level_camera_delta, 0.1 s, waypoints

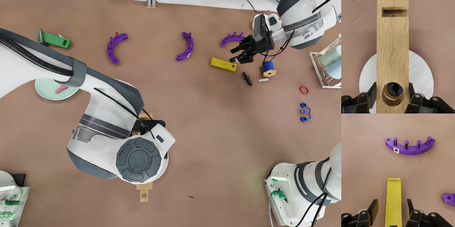R 359 626 573, -62 77 14, 21 -1 98, 52. L -24 628 106, -1 98 19, 100 0 4, 53. Camera 706, 10 92 39, 99 -10 0

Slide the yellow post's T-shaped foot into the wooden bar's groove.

R500499501498500500499 L500506498499501500460
